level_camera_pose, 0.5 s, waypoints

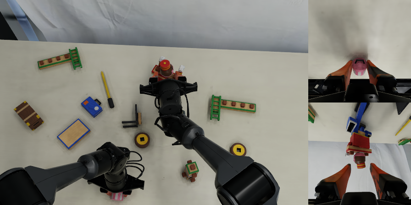R 40 795 499, -2 49 87, -100 1 -3, 56. L -112 964 188, -2 98 -18, 100 0 -10, 40. Camera 989, 0 89 46, 100 0 0
R510699375498549587400501497056 L472741297498598482600500490040

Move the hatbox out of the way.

R508700371490555583402480502057 L472741297498598482600500490000
